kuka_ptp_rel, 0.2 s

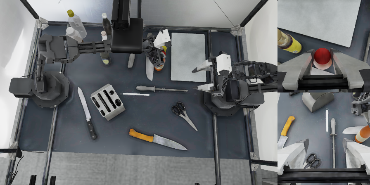R joints 0 -64 50 -2 48 2, 0 -244 298, -1 81 -58, 100 1 0, 62. L joints 16 28 -13 2 34 -1, 174 -127 161, 18 -64 -75, -96 -28 1, 27. Camera -267 -27 1037, 26 1 -96, 5 -100 0

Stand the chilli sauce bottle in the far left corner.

L: PTP_REL {A1 0.57, A2 -4.19, A3 0.47, A4 -0.21, A5 4.04, A6 0.29}
L: GRIP(0.0)
